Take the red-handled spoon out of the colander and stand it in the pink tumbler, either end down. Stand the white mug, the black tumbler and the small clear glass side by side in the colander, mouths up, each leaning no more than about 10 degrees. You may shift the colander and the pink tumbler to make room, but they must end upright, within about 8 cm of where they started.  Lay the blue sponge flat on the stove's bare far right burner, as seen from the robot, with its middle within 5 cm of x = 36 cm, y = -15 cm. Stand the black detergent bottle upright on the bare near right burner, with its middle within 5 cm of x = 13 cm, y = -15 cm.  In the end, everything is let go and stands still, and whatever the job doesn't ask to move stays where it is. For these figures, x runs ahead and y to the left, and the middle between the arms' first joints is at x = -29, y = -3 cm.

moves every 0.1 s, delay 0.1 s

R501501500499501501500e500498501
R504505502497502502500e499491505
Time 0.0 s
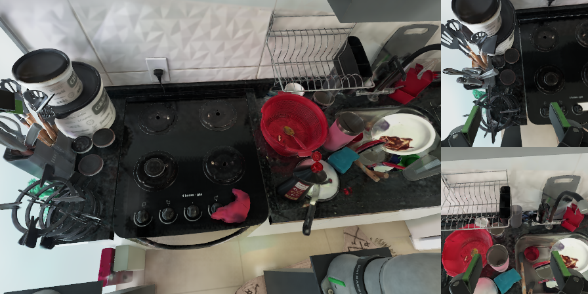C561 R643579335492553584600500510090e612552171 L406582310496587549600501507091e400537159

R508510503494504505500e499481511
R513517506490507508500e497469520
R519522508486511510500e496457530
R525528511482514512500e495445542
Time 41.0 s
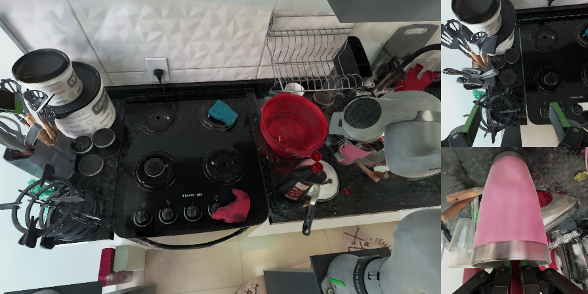C561 R633659348560575529456500590013e609515264 L406582310496587549600501507091e400537159

R500498499
R501498499
R501498499
R501498499
R501498499
R501498499
R501498499
R501498499
R501498498
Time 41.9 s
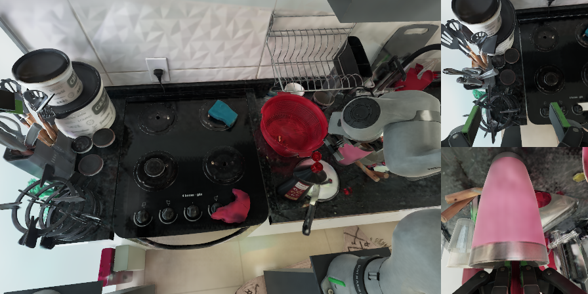C561 R632658348560575530456500590013e609515264 L406582310496587549600501507091e400537159

R500499498
R500500498
R499501498
R499501498
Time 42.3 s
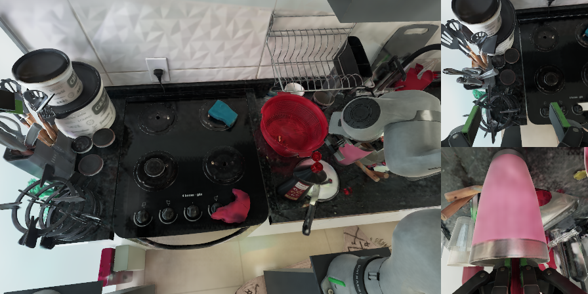C561 R633658348560574530456500590013e609515264 L406582310496587549600501507091e400537159

hold
hold
hold
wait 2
R499500500500500501514
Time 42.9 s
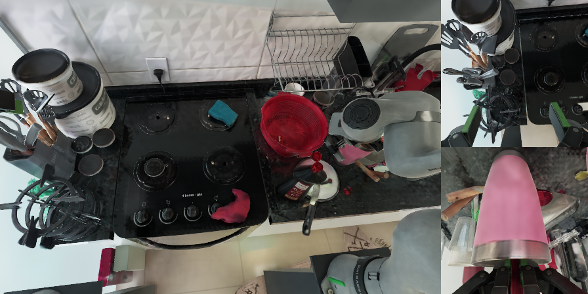C561 R633658348560574530456500590013e609515264 L406582310496587549600501507091e400537159

R499500500500500501511
R499500500500500501510
hold
hold
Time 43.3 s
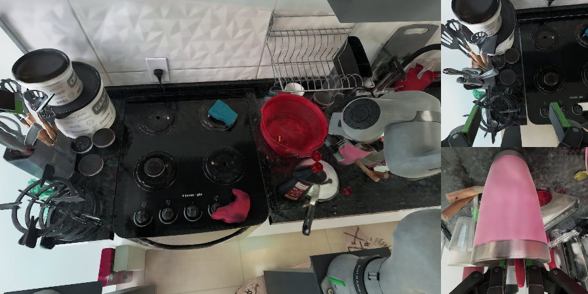C561 R632658348560574530456500590023e608515264 L406582310496587549600501507091e400537159

hold
hold
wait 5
R498493498
R494486497
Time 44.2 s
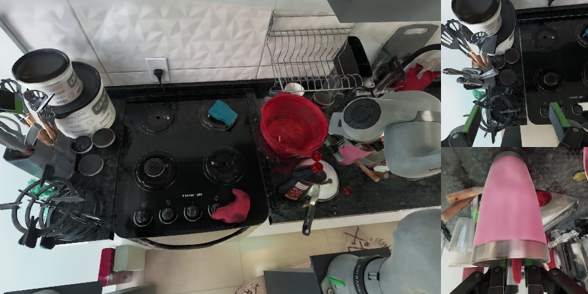C561 R632658348559575529457499590023e606514263 L406582310496587549600501507091e400537159

R491475496
R489467494499498497500
R487459493500498495514
R485454492501497494514
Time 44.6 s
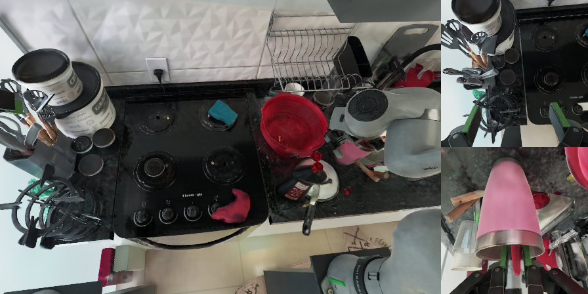C561 R628653347557578527459498591026e595513256 L406582310496587549600501507091e400537159

R478447492504498492511
R474442493506499492500
R467454501512502492500
R463469508516506493500e456515463
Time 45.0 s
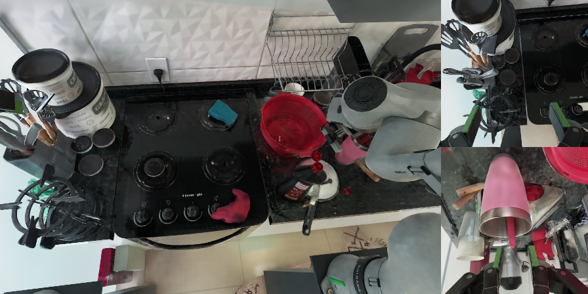C561 R620639347560574532460493591037e576514243 L406582310496587549600501507091e400537159

R462488506509512500500
R460502503502517507500
R450513501494522515500
R438524499488525521500
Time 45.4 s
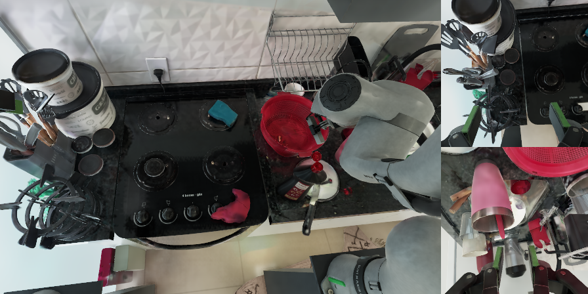C561 R609635348562572531473483595037e571516237 L406582310496587549600501507091e400537159

R426541495487527525500
R418554491488528526500e586490591
R415560487490528526500e610502607
R415563483490528525500
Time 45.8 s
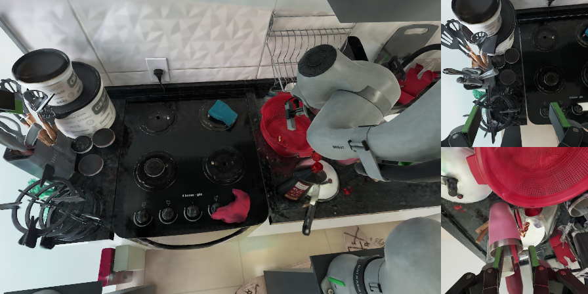C561 R589644346551585513501485599037e584514251 L406582310496587549600501507091e400537159

R425561487493524520500e599529609
R433556494497521517500e582537599
R450545497497515512500
R464536498497511508500
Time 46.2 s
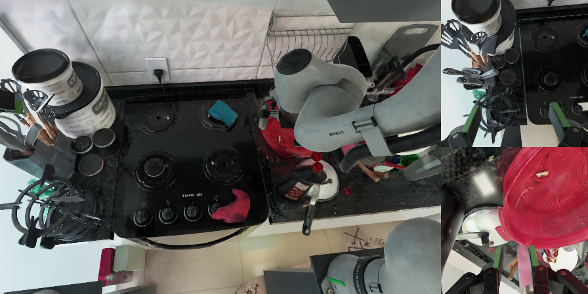C561 R571659342536593502525488596037e602517271 L406582310496587549600501507091e400537159

R479523500497507503500
R488512502497503500500
R494506502
R497503503499499497500
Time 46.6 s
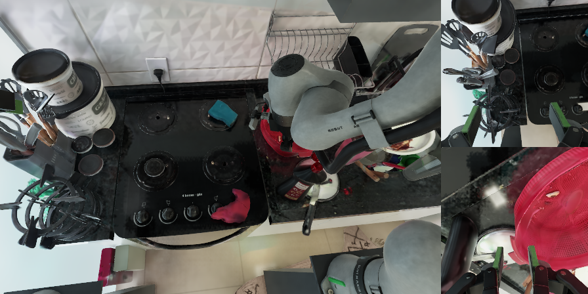C561 R566664342531595498532491594037e609522281 L406582310496587549600501507091e400537159

R498502502499499497500
R499502502499499497500
R498502501
R499503501
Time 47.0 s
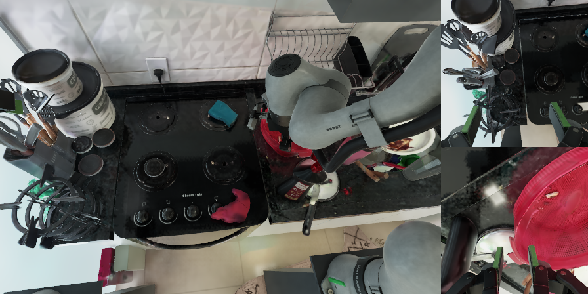C561 R566664342533594498531491595037e609523282 L406582310496587549600501507091e400537159

R499502501
hold
hold
hold
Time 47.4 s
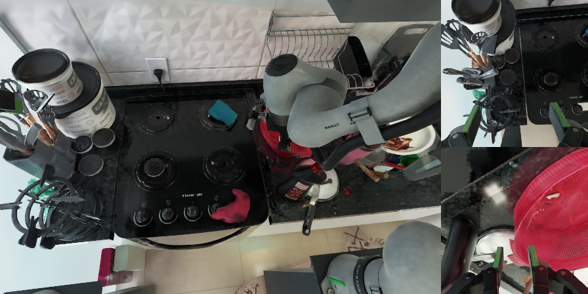C561 R565665342533594497531492595037e610524284 L406582310496587549600501507091e400537159

hold
hold
hold
hold
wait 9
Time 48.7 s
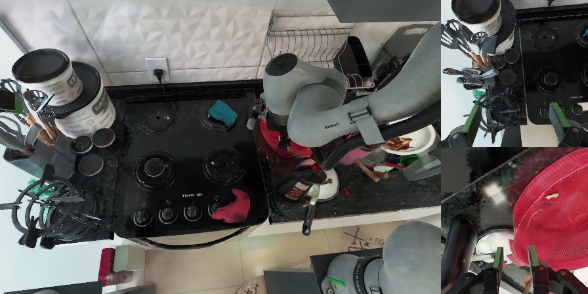C561 R565665343533594498531491595037e610524284 L406582310496587549600501507091e400537159

hold
R500501498
R500501498
R505508497500497500500
R510514496500495500500
R514522497500494501500
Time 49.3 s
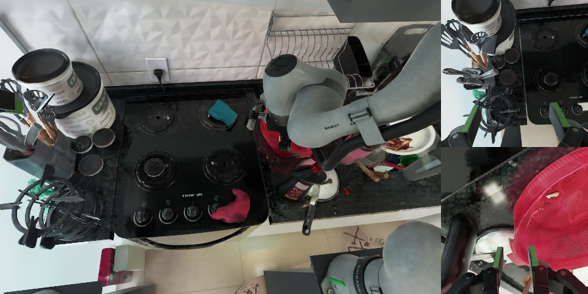C561 R567665342535594498529491595037e610524284 L406582310496587549600501507091e400537159

R515528498500494502500
R511529500499496503500
R505527500499498503500
R498521500499499503500
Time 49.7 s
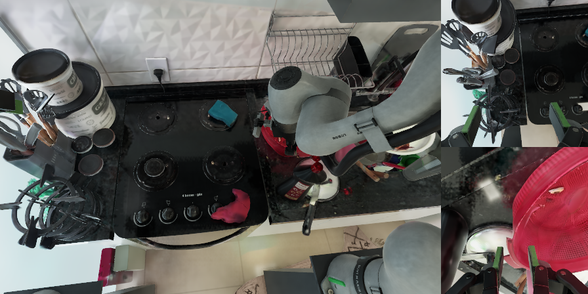C561 R573671341536593501524490597037e611525285 L406582310496587549600501507091e400537159

R494516501499500504500
R493511501499500504500
R494509503500500504500
R494508503500500503462
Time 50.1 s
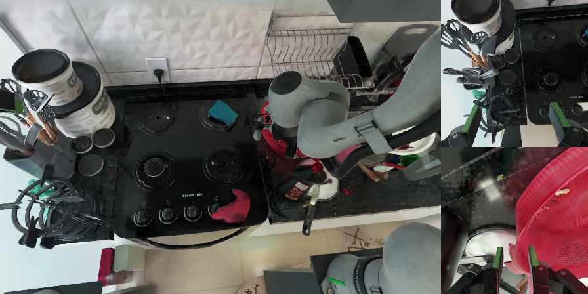C561 R572673341536593500524491597037e612526287 L406582310496587549600501507091e400537159

R495508503500500503462
R496507502500500503466
R496505502500501502476
R497503502500501501487
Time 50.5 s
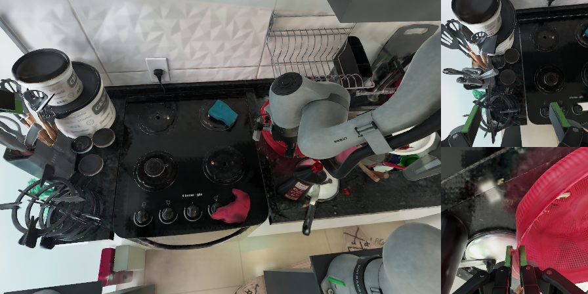C561 R571674341534594501523491597006e612527288 L406582310496587549600501507091e400537159

R499502501499501500493
R500502499499500500494
R500502499499500500494
R500502499
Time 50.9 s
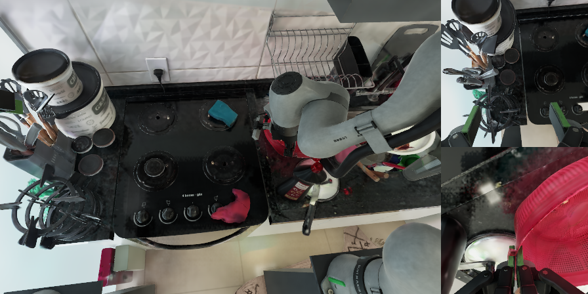C561 R571674342534594501524490597005e613527288 L406582310496587549600501507091e400537159

R500502499
R500502498
R500502498
R501501495
R501500491
R502500485
R502500479
R502501476
R503502475
R504502477
R504502480
R504502482
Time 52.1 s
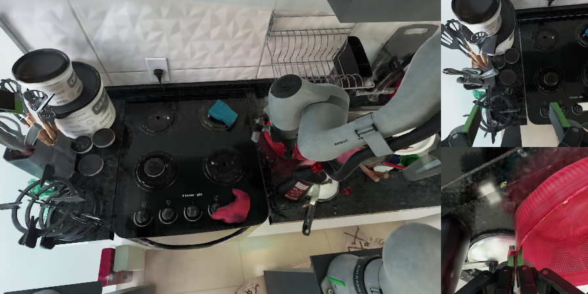C561 R571674340534594501524490597005e612527287 L406582310496587549600501507091e400537159

R504502483
R505502483
R505502483
R505502483
R505502483
R504500483
R504498484
R504496484
R504495485
R504495486
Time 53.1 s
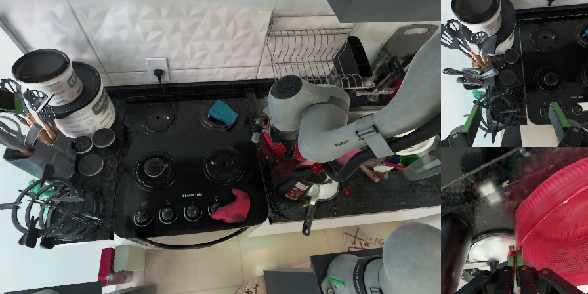C561 R570674339534594501524490597005e612526287 L406582310496587549600501507091e400537159

R504495487
R504495488
R504495488
R505497490
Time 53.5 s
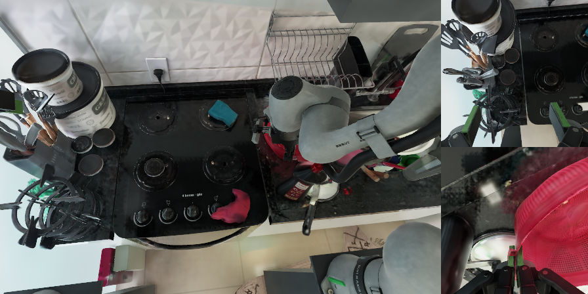C561 R570674338533594501524490597005e612526286 L406582310496587549600501507091e400537159

R505499494
R504501497
R503502499
R502502500
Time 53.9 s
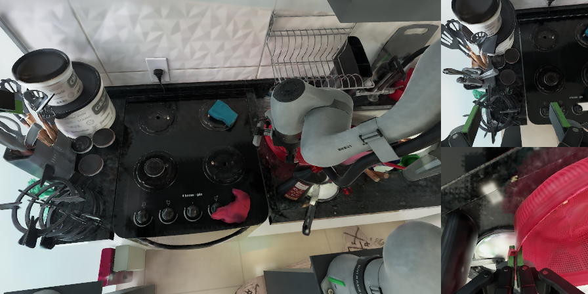C561 R571674336533594501525491596005e612525285 L406582310496587549600501507091e400537159

R502502501
R502502501
R502502501
R502501501
R502501501
R502501501
R502501501
R501501502
R501501501
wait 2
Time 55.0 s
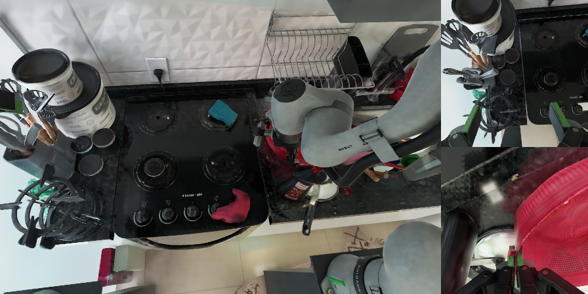C561 R572674335534594500524491597005e612525285 L406582310496587549600501507091e400537159

hold
hold
R499500502500500500522
R499500502500500500522
R499500502500500500521
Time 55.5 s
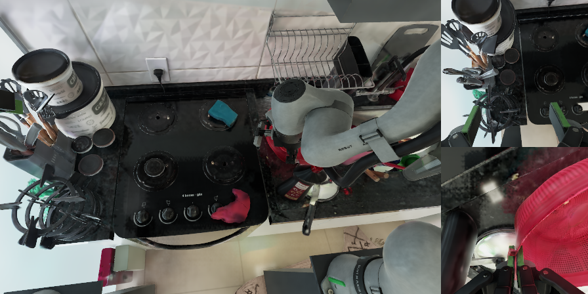C561 R572674335534594500524491597011e612525285 L406582310496587549600501507091e400537159

R497499502500500500510
R496498502
R496498503
R497498503
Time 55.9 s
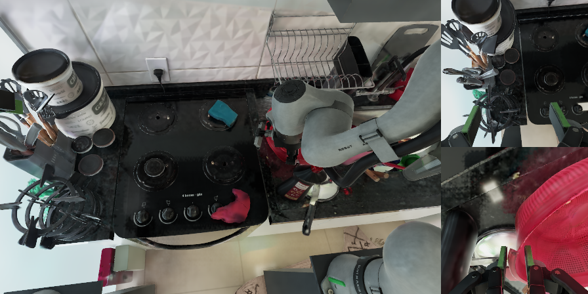C561 R572675335534594500524492597027e612525285 L406582310496587549600501507091e400537159

R498498503
hold
hold
hold
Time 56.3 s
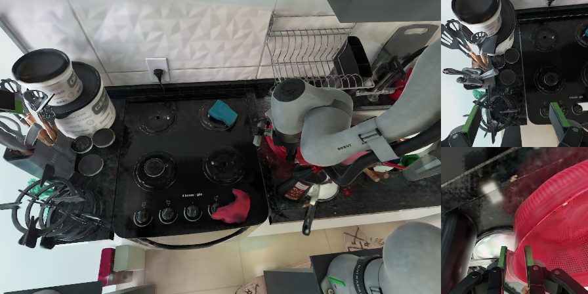C561 R571674336533594500524491597027e612525285 L406582310496587549600501507091e400537159

hold
R498492499
R496485499
R494473499
R494463501
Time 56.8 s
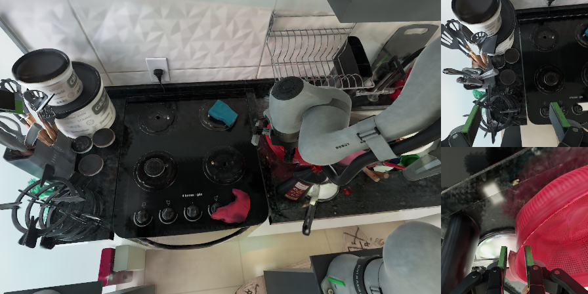C561 R568672335532595499525493597027e611524283 L406582310496587549600501507091e400537159

R499451508503495495500
R504443514505491491500
R521453526510483483500
R537467536514476477500
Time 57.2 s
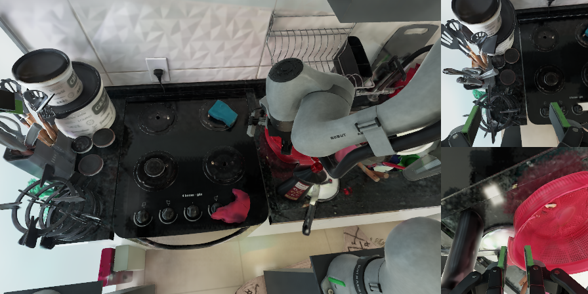C561 R564660338533594502520491598027e608520277 L406582310496587549600501507091e400537159

R551484541515471476500
R557495541514468478500
R558504537511469481500
R555509534509470484500
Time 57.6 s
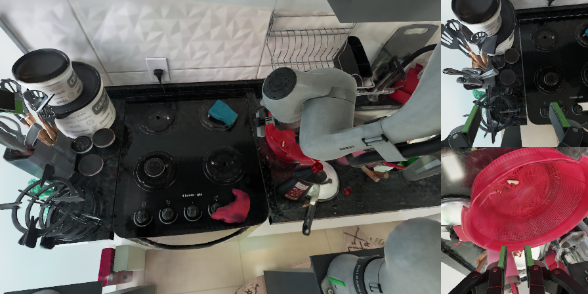C561 R579654353550581531484474595027e603517272 L406582310496587549600501507091e400537159

R551512532507471487500
R547515531506472489500
R544516532505473491500e535512516
R544518533504474493500e542515517
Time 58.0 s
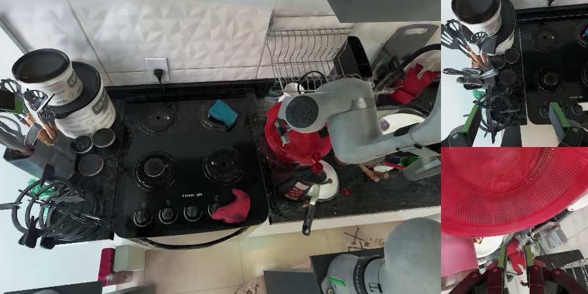C561 R595655366550569553452472583027e609519274 L406582310496587549600501507091e400537159

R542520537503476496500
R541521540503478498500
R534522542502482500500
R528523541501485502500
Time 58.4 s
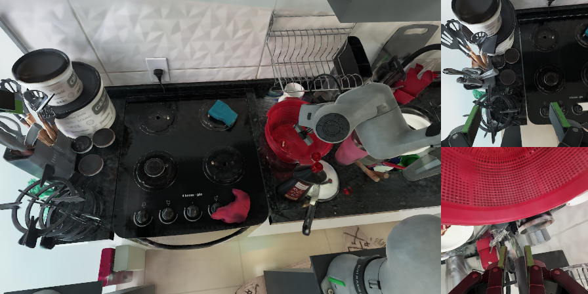C561 R610658379542561567432472568027e620524279 L406582310496587549600501507091e400537159

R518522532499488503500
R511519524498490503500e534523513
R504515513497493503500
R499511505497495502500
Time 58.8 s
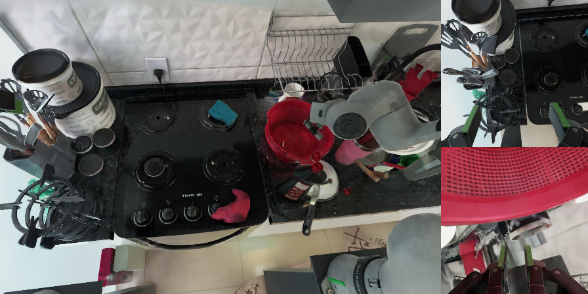C561 R615662387536560571428470562027e628529283 L406582310496587549600501507091e400537159

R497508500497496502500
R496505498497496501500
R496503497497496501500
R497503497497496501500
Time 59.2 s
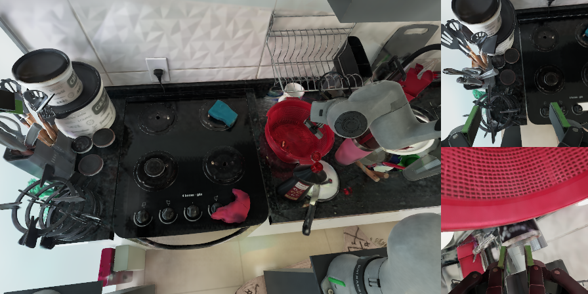C561 R615663389535561571427470562027e631531284 L406582310496587549600501507091e400537159

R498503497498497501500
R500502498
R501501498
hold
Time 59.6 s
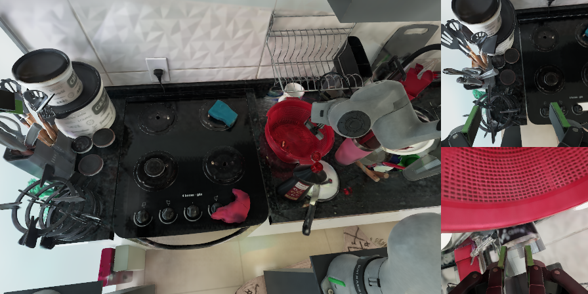C561 R615664388533563571426471560027e632531284 L406582310496587549600501507091e400537159

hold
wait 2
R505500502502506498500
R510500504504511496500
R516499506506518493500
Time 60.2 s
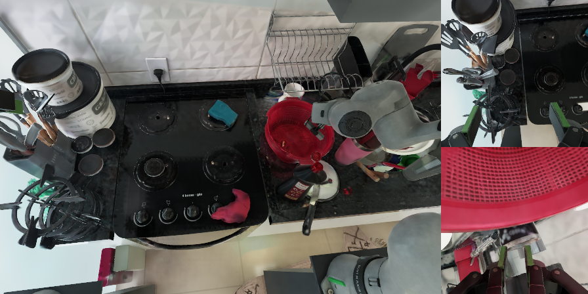C561 R616664388535562570427471561027e632532285 L406582310496587549600501507091e400537159

R517500507508523492500
R516502508509524492500
R517503509509524492500
R517507511507518495500
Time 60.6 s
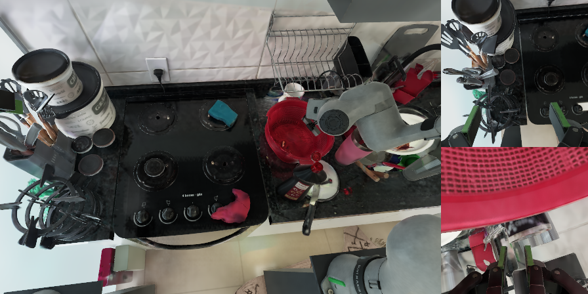C561 R621663391553553566437472573027e631535289 L406582310496587549600501507091e400537159

R518510512504513497500
R519512513503509499500
R520512513502507499500
R517511513502505499500
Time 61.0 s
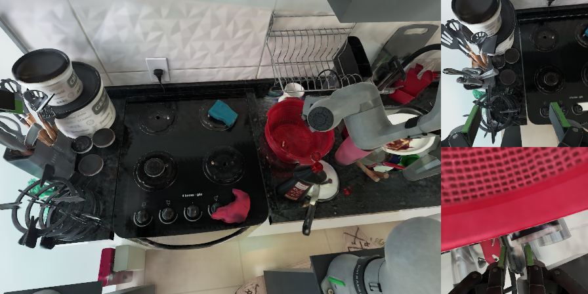C561 R626666394559551562443471577027e631539294 L406582310496587549600501507091e400537159

R513509514502503498500
R510507514502502498500
R508506514502501498500
R506504512502501498500
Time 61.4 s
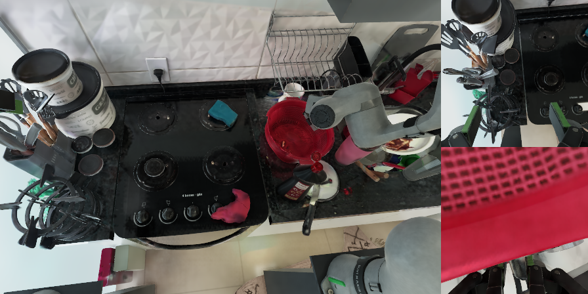C561 R630669397560552561445471578027e634543296 L406582310496587549600501507091e400537159

R505503511
R503501509e503508505
R501499507e501506504
R500498505
